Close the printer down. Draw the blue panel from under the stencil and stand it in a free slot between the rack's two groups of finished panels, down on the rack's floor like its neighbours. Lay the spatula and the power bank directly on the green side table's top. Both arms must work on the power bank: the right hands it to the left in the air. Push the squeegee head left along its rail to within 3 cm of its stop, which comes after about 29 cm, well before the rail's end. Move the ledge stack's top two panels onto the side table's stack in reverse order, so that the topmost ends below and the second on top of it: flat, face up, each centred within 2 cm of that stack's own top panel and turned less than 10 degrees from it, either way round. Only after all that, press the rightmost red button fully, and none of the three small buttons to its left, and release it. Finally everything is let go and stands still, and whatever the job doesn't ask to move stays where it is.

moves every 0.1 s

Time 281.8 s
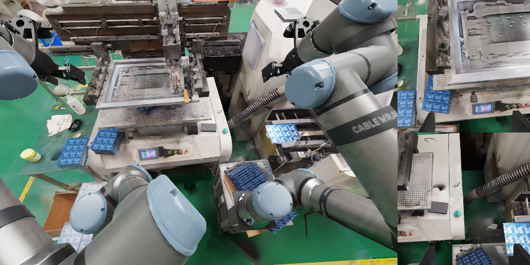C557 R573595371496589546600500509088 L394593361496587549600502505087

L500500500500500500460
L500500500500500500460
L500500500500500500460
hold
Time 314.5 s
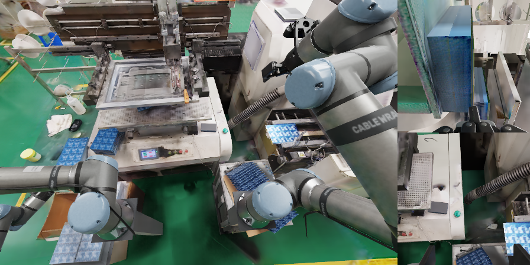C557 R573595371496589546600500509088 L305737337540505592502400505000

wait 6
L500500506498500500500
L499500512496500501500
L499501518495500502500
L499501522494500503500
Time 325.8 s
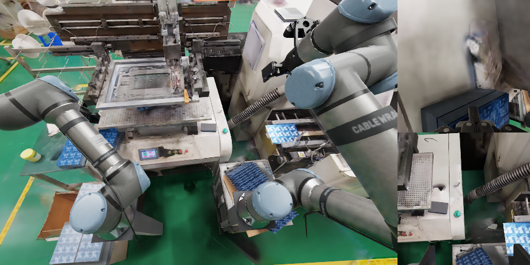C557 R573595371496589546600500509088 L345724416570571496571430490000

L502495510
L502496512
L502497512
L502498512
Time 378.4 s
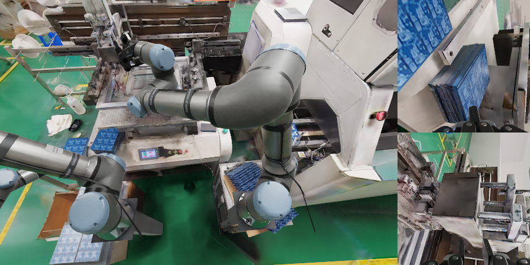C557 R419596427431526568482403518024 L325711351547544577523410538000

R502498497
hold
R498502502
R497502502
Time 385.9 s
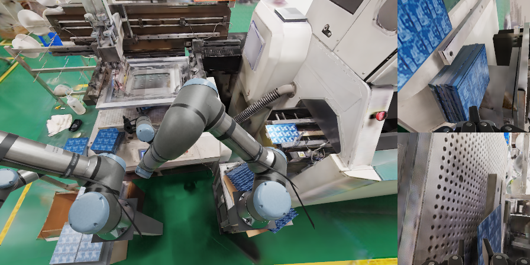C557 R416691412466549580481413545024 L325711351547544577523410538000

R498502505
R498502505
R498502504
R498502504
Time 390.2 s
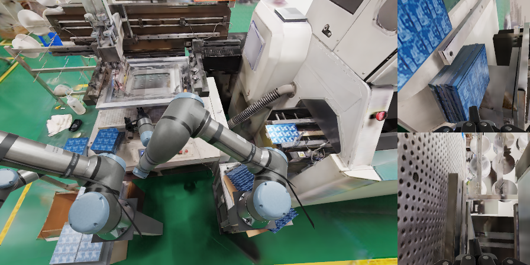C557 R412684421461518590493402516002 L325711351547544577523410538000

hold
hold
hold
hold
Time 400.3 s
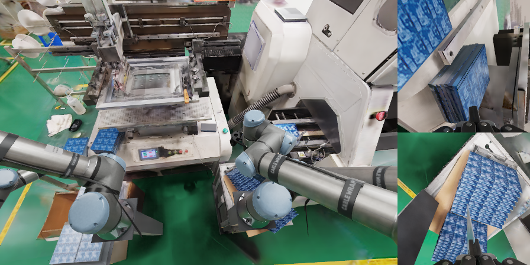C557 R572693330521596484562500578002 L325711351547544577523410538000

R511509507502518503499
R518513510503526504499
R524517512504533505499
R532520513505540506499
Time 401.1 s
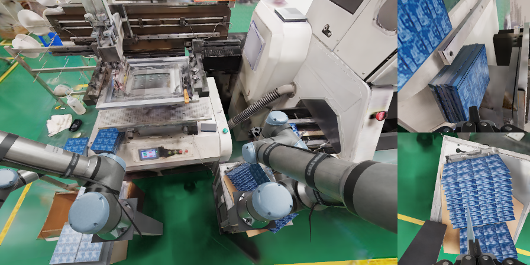C557 R586702335502599484596503529002 L325711351547544577523410538000

R568531500509559507499
R573531493509559506499
R575530486510559506499
R575529479510557505499
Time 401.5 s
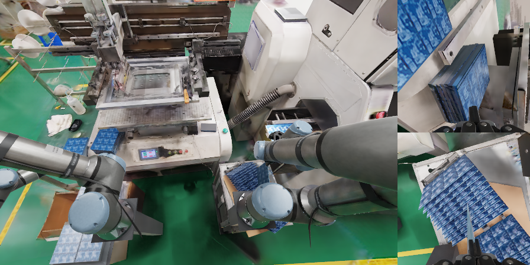C557 R603709334491599493598508481002 L325711351547544577523410538000

R573527472510555504499
R568525467509552504499
R562523464509548503499
R554520463508543502499
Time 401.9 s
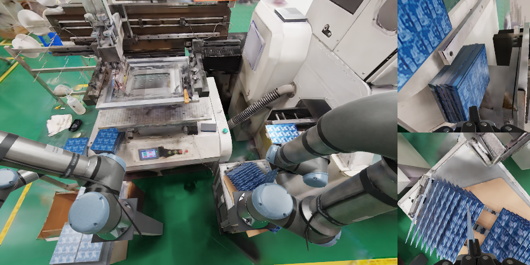C557 R620715327487599506580514442002 L325711351547544577523410538000

R546517465507537502499
R536513470506529501499
R526509477504521501499
R516506485503513500499
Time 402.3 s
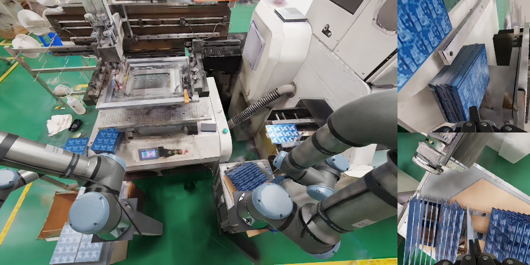C557 R629719319488598514562518424002 L325711351547544577523410538000

R509503492502508500499
R505501496501504500499
R503500499
hold
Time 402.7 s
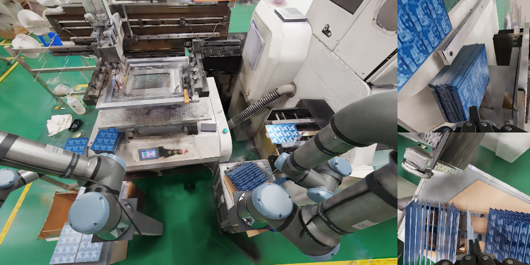C557 R630719318489598516558519421002 L325711351547544577523410538000

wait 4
R500503500
R500513501499501501499
R501526501499502502499
R501542501498504504499
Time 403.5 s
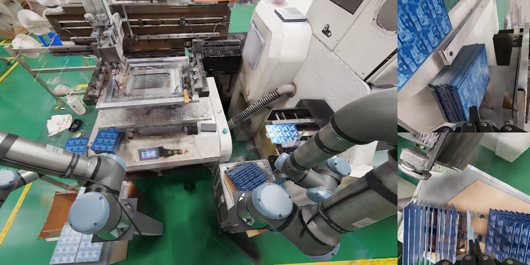C557 R631722318488598515557519420002 L325711351547544577523410538000

R499557499498505505499
R496568495498506506499
R492574491498506507499
R488574487498506507499
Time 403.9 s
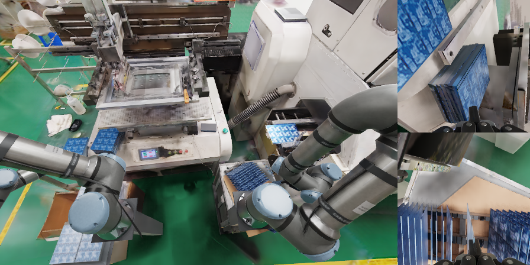C557 R630737317484598514552520417002 L325711351547544577523410538000

R486566485498505506499
R487552487498504504499
R490534490499503503499
R494520494
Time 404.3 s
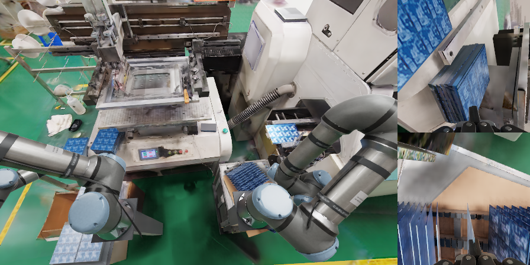C557 R628750314481597514548521415002 L325711351547544577523410538000

R496510497
R498505498
R499502499
hold
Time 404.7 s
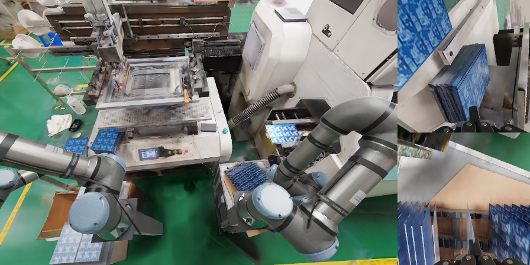C557 R627752314480597514548522415002 L325711351547544577523410538000

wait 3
R500501500
R500502501499499501499
R501503501
R501503501
R501503501
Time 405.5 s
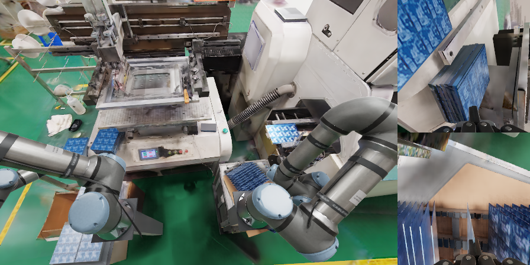C557 R627753314480597513548521415002 L325711351547544577523410538000

R501503501
R501503501
R500503500
R500503500
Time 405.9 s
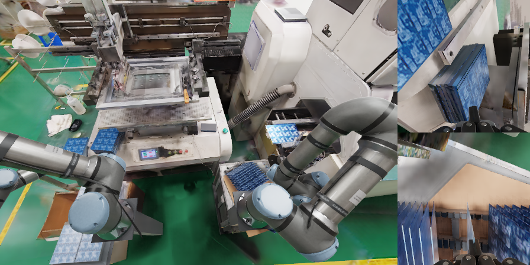C557 R627754314479597513548521415002 L325711351547544577523410538000

R500503501
R500502501
R500503501
R500503501
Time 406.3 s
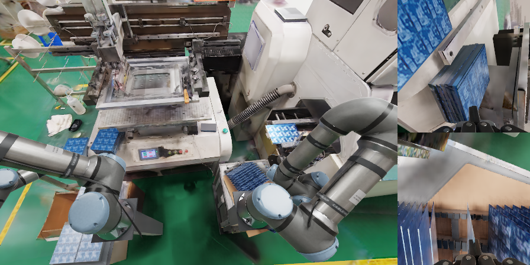C557 R627754314479597513548521415002 L325711351547544577523410538000

R500503501
R500503501
R500503501
R500502501
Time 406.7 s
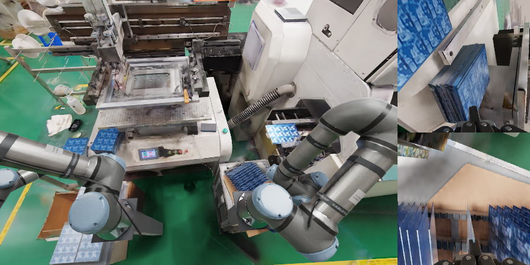C557 R627755314479597513548521415002 L325711351547544577523410538000

R500503501
R500503501
R500503501
R499503501
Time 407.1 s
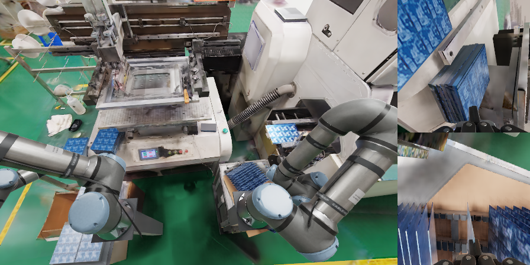C557 R627756314479597513548521415002 L325711351547544577523410538000

R499503501
R499502500
R500503500
R500503501
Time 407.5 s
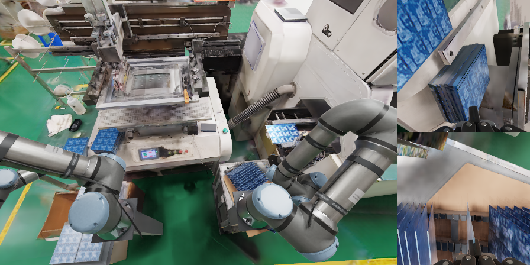C557 R627756314479597513548521415002 L325711351547544577523410538000

R500503501
R500503501
R500503501
R500500500
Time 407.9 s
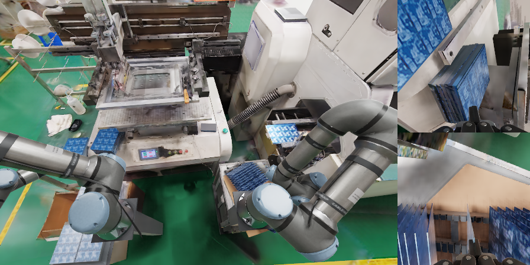C557 R627757314480597513548521415002 L325711351547544577523410538000

R500500500
R500499500
R500498500
R501497500
R501497500
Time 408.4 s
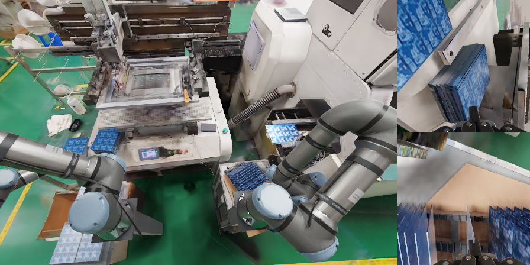C557 R627757314479597513548521415002 L325711351547544577523410538000

R501497500
hold
hold
hold
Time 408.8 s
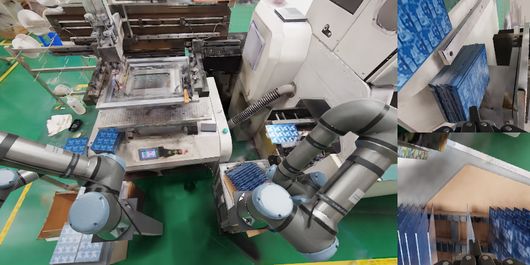C557 R627756314479597513548521415002 L325711351547544577523410538000

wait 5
R501501498502500501499
R502502496504500502499
R503502495505500503514
R504503494507500503506
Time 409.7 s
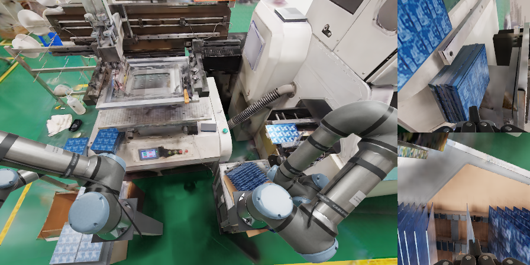C557 R628756313478596515548524416002 L325711351547544577523410538000

R504503494507500503513
R504503495506500503513
R503503496506500503510
R503503496505500503511
